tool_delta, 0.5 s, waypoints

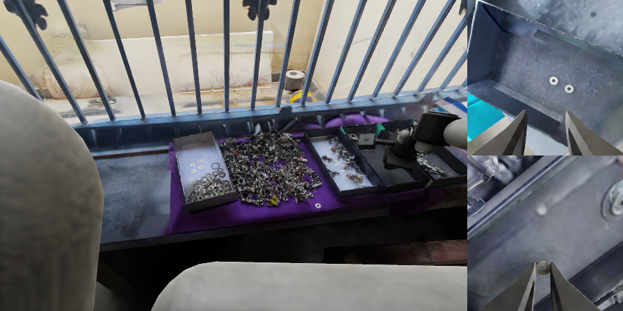R 469 516 456, 18 95 24, 39 -30 87, 13. L -476 418 334, -13 94 32, 82 29 -50, 34. Base. Camera 549, 0 72 69, 100 -1 0

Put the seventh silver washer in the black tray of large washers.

R501499505499500500519 L500500500500500500501 B500500500
